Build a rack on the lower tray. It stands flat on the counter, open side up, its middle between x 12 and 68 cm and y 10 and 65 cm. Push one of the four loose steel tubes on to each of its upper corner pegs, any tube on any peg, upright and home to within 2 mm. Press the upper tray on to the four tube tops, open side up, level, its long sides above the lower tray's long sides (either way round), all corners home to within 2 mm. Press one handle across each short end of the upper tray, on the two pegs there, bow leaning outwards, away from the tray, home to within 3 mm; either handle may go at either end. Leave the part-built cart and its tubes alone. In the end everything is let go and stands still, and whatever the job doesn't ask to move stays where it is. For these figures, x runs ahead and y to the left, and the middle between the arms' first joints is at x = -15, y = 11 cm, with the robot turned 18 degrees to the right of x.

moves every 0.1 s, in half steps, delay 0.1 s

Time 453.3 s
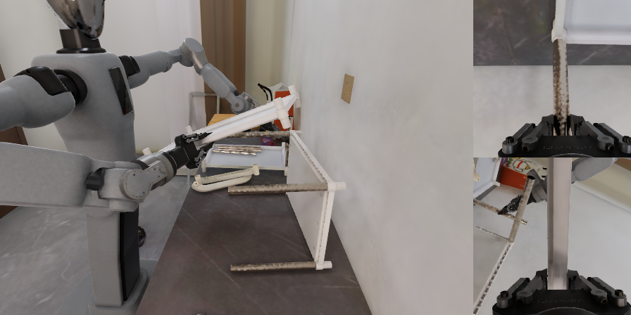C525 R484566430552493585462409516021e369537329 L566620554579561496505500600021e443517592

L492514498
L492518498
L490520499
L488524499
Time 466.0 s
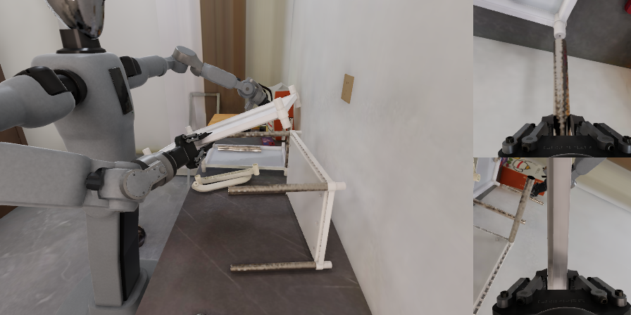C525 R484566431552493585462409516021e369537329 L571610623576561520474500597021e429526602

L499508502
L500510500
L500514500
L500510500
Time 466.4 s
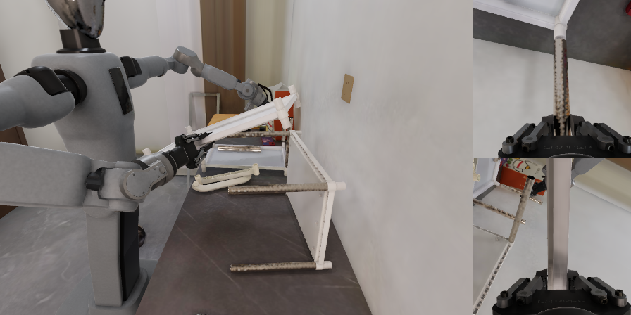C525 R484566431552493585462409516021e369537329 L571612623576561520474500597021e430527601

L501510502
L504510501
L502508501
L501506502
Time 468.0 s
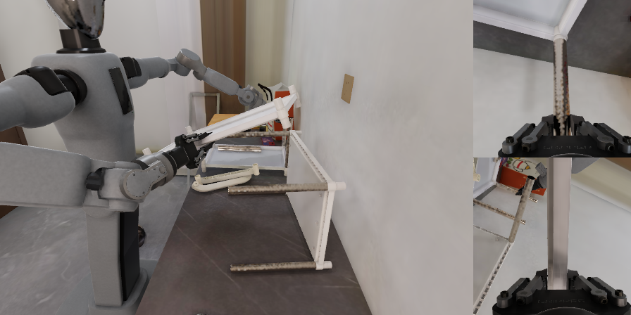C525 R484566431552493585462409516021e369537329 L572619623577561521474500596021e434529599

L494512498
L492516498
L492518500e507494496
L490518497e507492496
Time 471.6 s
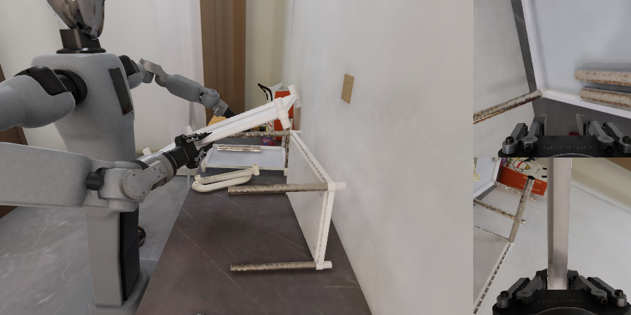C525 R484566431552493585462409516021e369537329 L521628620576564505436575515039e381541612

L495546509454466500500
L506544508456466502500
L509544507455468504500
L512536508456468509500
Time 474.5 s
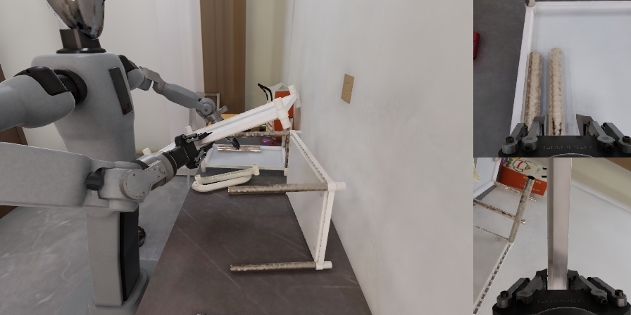C525 R484566431552493585462409516021e369537329 L505650614562579494491499400039e377549610

L501518502e523478506
L497520503
L495518503
L499512502
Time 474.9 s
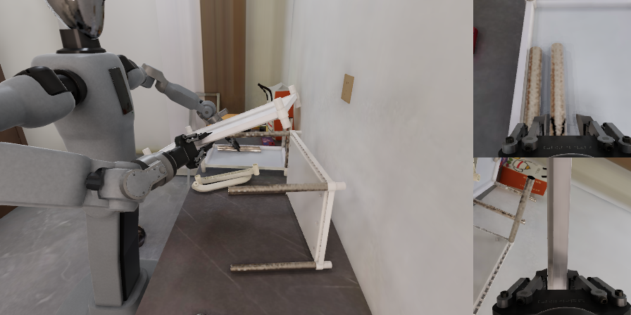C525 R484566431552493585462409516021e369537329 L505654614561579494491500400039e381547611

L500512500
L499514502
L499508502
L499504502500500500461
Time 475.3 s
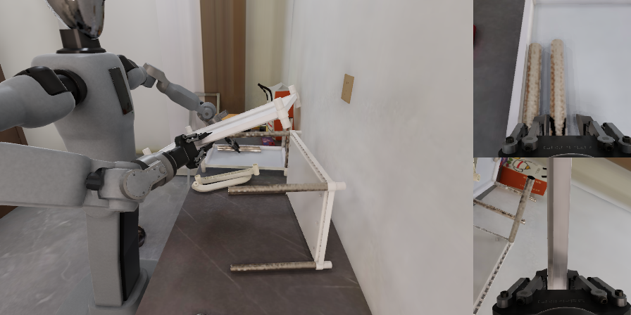C525 R484566431552493585462409516021e369537329 L505656614561579494491500400039e383546612

L499502502500500500461
L499502502500500500474
L500500500500500500480
L498500499500500500480
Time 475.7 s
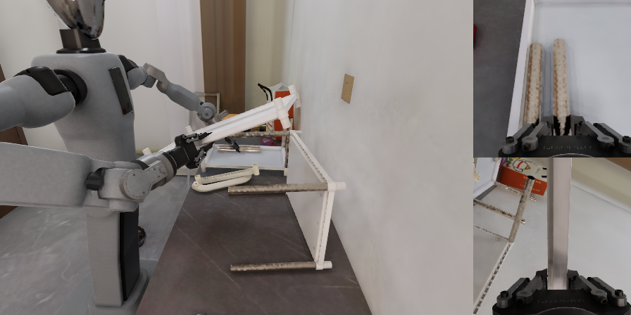C525 R484566431552493585462409516021e369537329 L505656615562579494491500400021e383546612

L498502499500500500480
hold
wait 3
L500482500
L498462499
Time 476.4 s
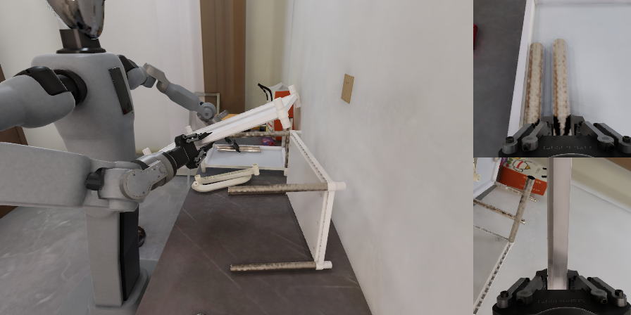C525 R484566431552493585462409516021e369537329 L505656615561579494491500400021e382546611

L504430495506508493490
L503412490511514489490
L500422485520524481490
L496436478530536473490
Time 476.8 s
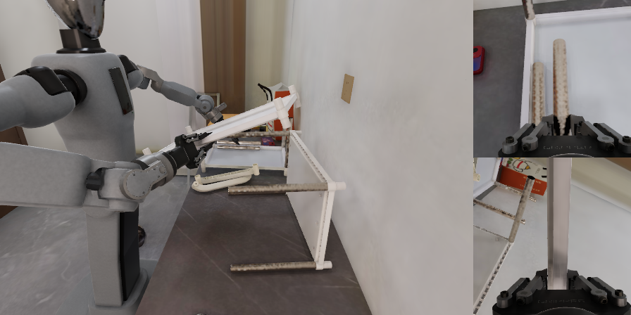C525 R484566431552493585462409516021e369537329 L505642615565576496484508402021e373548610

L483454470532538474490
L482454468532538474490
L479456463534538474490
L475458464534538474490
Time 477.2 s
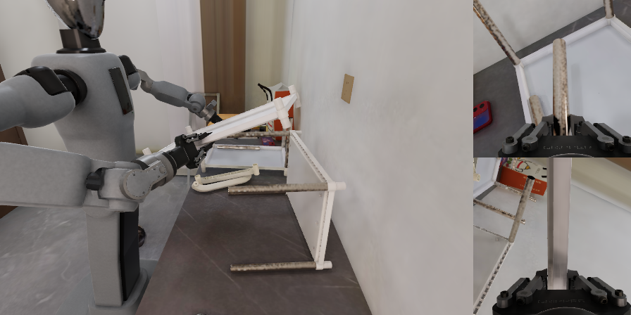C525 R484566431552493585462409516021e369537329 L502632610578563493462537415021e360549606

L471460461534536474490
L470460465536534475490
L467462460536536475490
L469462460536536475490
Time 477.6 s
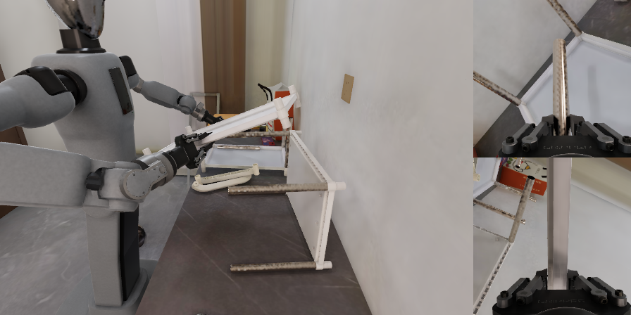C525 R484566431552493585462409516021e369537329 L496624603586550486452566442021e349547602

L469466460537534477490
L470464459540532476490
L470464457540532476490
L470466457538532475490
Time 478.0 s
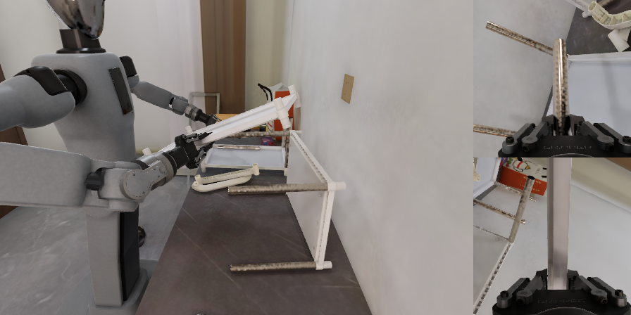C525 R484566431552493585462409516021e369537329 L490617594589539476455587477021e341546598

L474466458540530476490
L474470460540528476490
L474466458540530474490
L476468460542530476490
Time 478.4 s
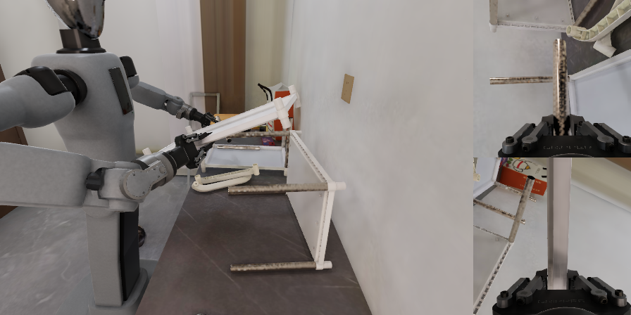C525 R484566431552493585462409516021e369537329 L483611585588532466471595514021e335546594

L478468461542530476490e489482495
L476468460540532476490e494472500
L470474465541534478490
L471474469541532480490
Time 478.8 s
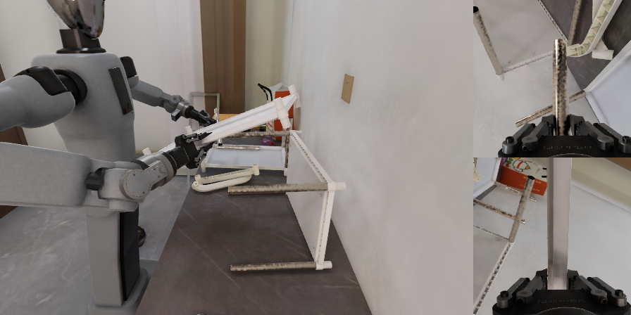C525 R484566431552493585462409516021e369537329 L478605576584529455495588548021e333544592

L470474473541532480490
L468474473543534481490
L467478476543534481490
L468480474543534481490
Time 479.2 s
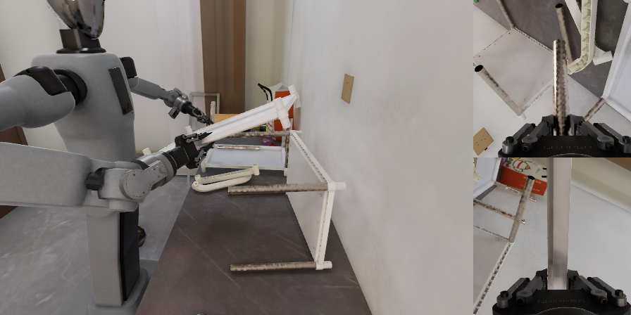C525 R484566431552493585462409516021e369537329 L471601570576534444522568570021e331540591

L467484476544532483490e485502488
L467484478544532483490e482508483
L470488481545532481490
L472496482546532484490
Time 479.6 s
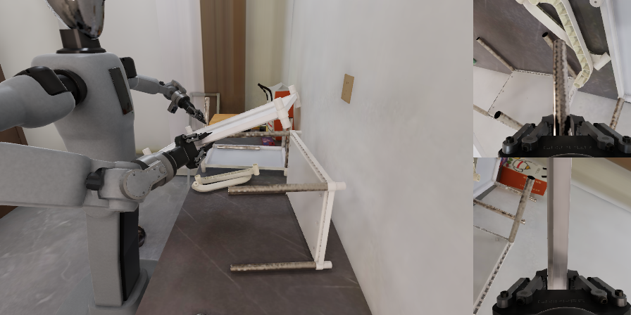C525 R484566431552493585462409516021e369537329 L463599565566544439547538579021e328539589

L471508484545532486490
L475516485547532488490e491514489
L484528491536522491490e492528492
L496528493523514492490
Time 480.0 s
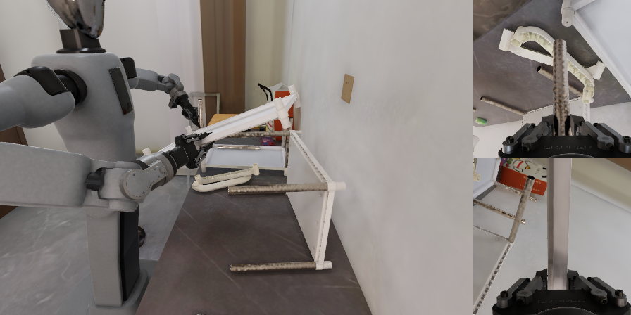C525 R484566431552493585462409516021e369537329 L458603563557559443567507574021e327538588

L497532495511508497490
L501526496
L501514502e501522498
L503504505e497520495
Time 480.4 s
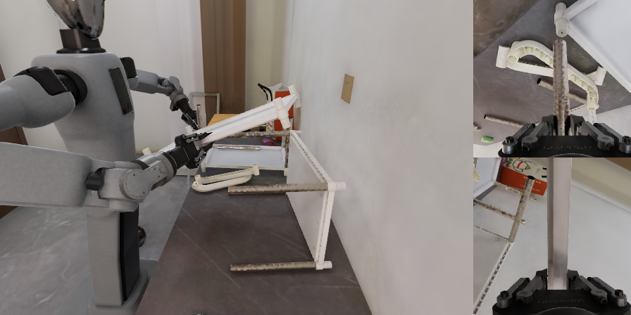C525 R484566431552493585462409516021e369537329 L457608562555562444571500570021e327540588

hold
hold
hold
L501504504
L501510504
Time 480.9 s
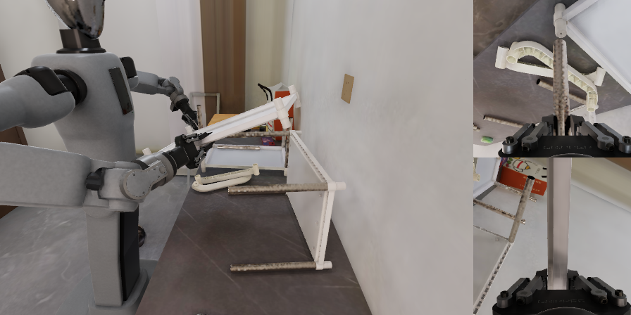C525 R484566431552493585462409516021e369537329 L457609562555562444571500570021e327542587

L501512504
L501508502
L503508503
L503510503e502514499
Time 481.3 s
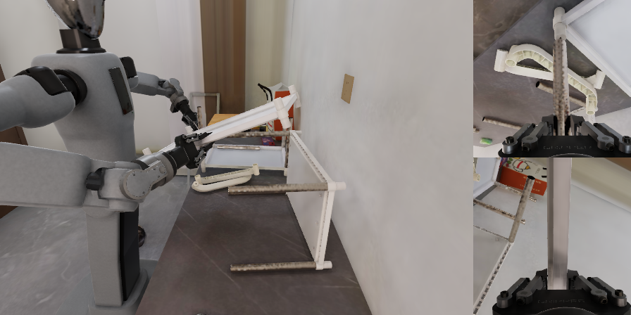C525 R484566431552493585462409516021e369537329 L457611563555562444571500570021e327542588

L501512504e501514498
L499508504
L499510502
L502510501
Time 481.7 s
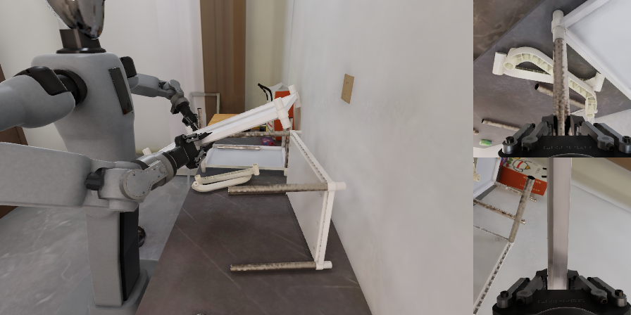C525 R484566431552493585462409516021e369537329 L457613563555562444571500570021e328544588

L502510501
L504508499
L505510497
L505510497
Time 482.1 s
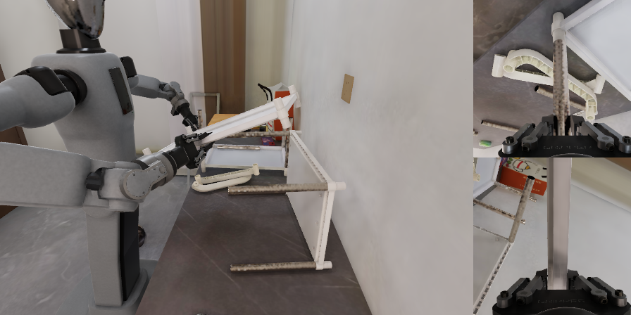C525 R484566431552493585462409516021e369537329 L458615563555562444571500570021e328545588

L505510497
L504506499
L502506501
L502510501
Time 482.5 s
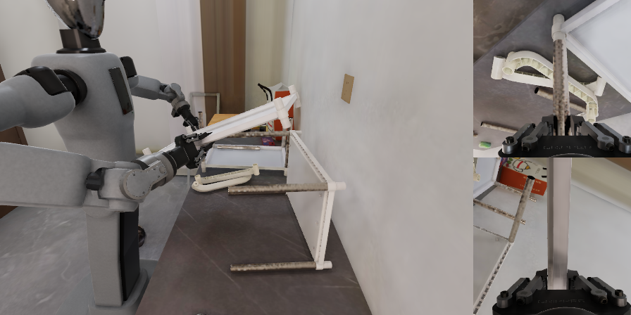C525 R484566431552493585462409516021e369537329 L458617562555562444571500570021e329545589

L501512502
L501508502
L501508502
L499510502
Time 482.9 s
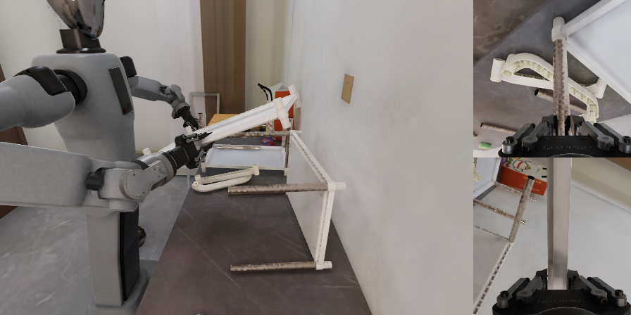C525 R484566431552493585462409516021e369537329 L458619562555562444571500570021e329546589

L499512502
L499510502
L499510504
L497514503
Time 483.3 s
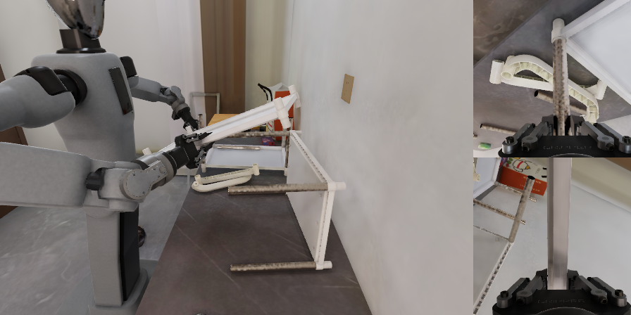C525 R484566431552493585462409516021e369537329 L458620562556561444571500570021e330546589

L496518505
L496514505
L496514505
L500500500500500500490
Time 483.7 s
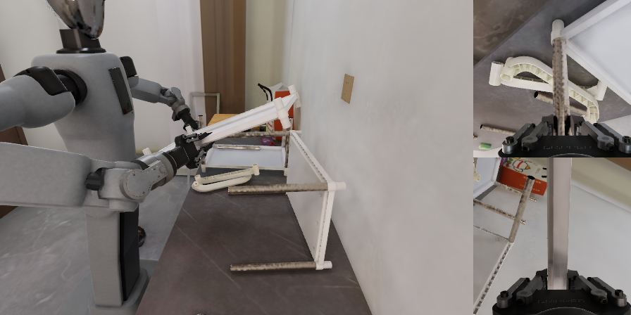C525 R484566431552493585462409516021e369537329 L458621562556561444571499570021e330546589

hold
hold
hold
hold
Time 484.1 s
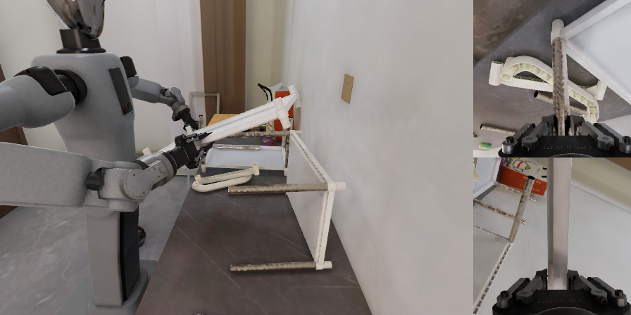C525 R484566431552493585462409516021e369537329 L458621562556561444571499570021e330546589

L500502500500500500524
L500502500500500500524
L500500500500500500520
L500500500500500500507
hold
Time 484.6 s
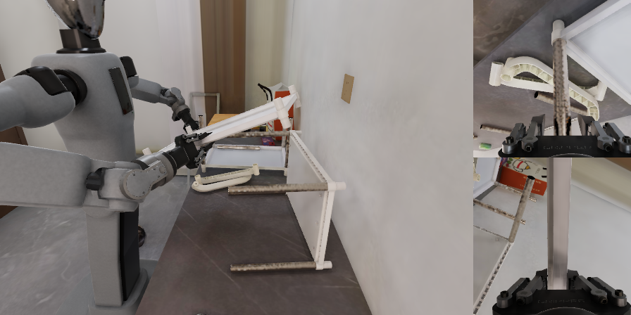C525 R484566431552493585462409516021e369537329 L458621562556561444571499570043e330546589

hold
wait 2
L488498513
L474496528
L455492550496494501500
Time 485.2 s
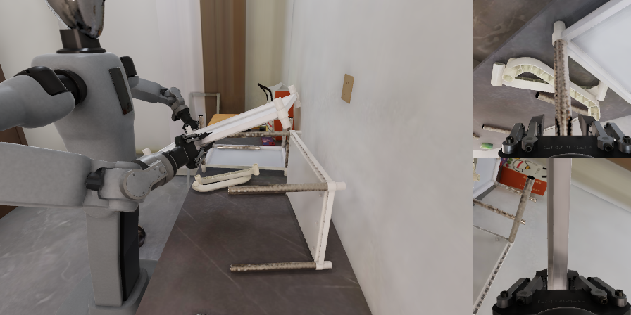C525 R484566431552493585462409516021e369537329 L456621563555561443572499570044e329546588

L445488564489492501500
L459490557474480503500
L480490544461468506500
L490492528456466509500
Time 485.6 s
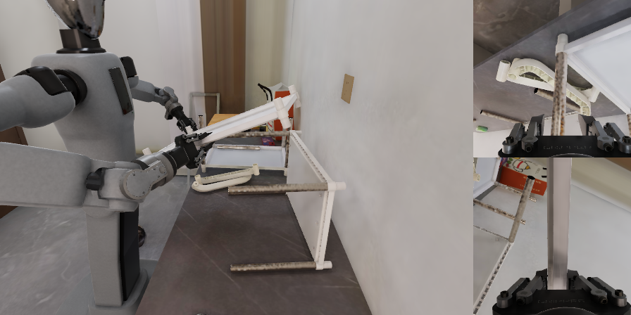C525 R484566431552493585462409516021e369537329 L448618573560554441564511576044e324545584

L499490525456466511500e491506487
L509488521456466511500e492504490
L509490521458466511500
L514490518458464511494
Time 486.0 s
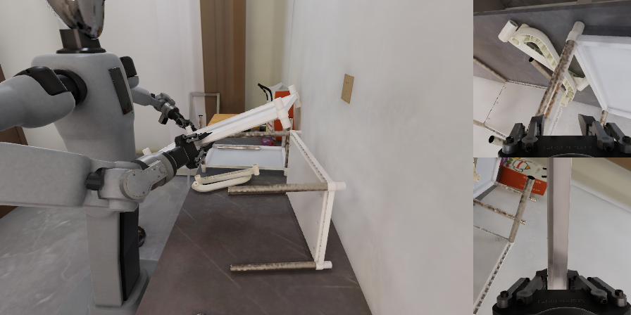C525 R484566431552493585462409516021e369537329 L448615578572539442542541581044e322547580

L520488518458464511494
L523488515459466512500
L525488515459466512500
L527490516459466512500
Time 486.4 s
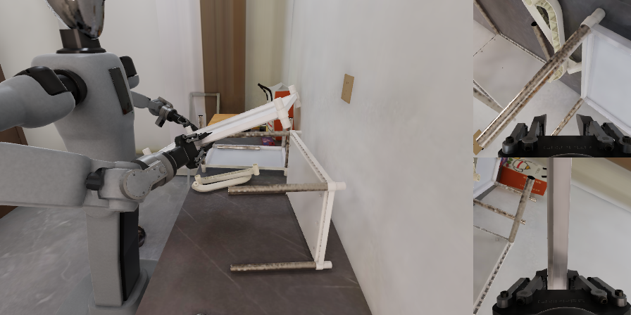C525 R484566431552493585462409516021e369537329 L452613583583530453516568571039e319550576

L527494516459468512500e493502488
L529496516459468514500e496492499
L526502518458468517500
L528502518458468516500
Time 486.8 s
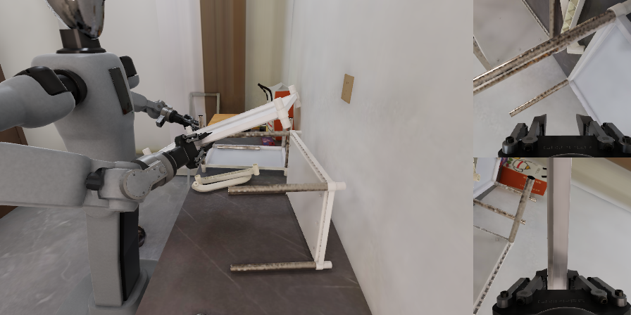C525 R484566431552493585462409516021e369537329 L458612588591527467492587548039e317551573

L532502521460470516500e507478519
L530504525458472517500e518460540
L528510526457476521500
L526514532457476521500
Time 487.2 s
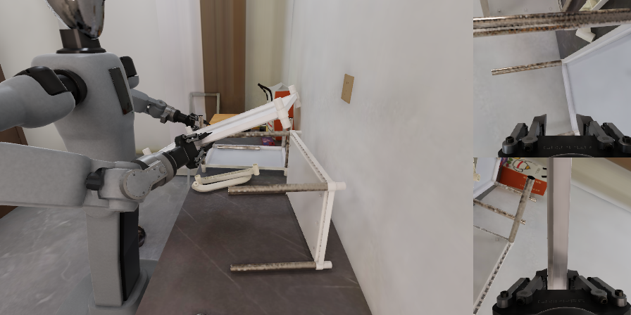C525 R484566431552493585462409516021e369537329 L464613594593531480472595514039e319548577

L532510536457476519500
L533516540457476521500e539474548
L532518542457476521500e542478549
L534522543459476522500
